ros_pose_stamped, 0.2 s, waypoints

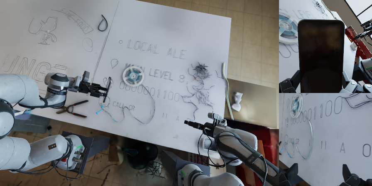R 323 -316 138, 16 68 -72, 4 -73 -68, 89. L 398 258 146, 8 -90 -43, -60 -39 70, 82. Camera 210 -17 1076, 24 6 -97, 23 -97 0
right_pose: {position: {x: 0.3230, y: -0.3155, z: 0.1376}, orientation: {x: -0.928, y: 0.008, z: -0.081, w: 0.365}}
right_gripper: {position: 0.0891}
left_pose: {position: {x: 0.3979, y: 0.2578, z: 0.1463}, orientation: {x: 0.809, y: -0.248, z: 0.202, w: 0.493}}
left_gripper: {position: 0.0819}

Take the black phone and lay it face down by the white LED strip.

right_pose: {position: {x: 0.3467, y: -0.2599, z: 0.1535}, orientation: {x: -0.889, y: -0.051, z: -0.127, w: 0.437}}
right_gripper: {position: 0.0890}
left_pose: {position: {x: 0.3987, y: 0.1940, z: 0.1551}, orientation: {x: 0.778, y: -0.254, z: 0.219, w: 0.531}}
left_gripper: {position: 0.0414}
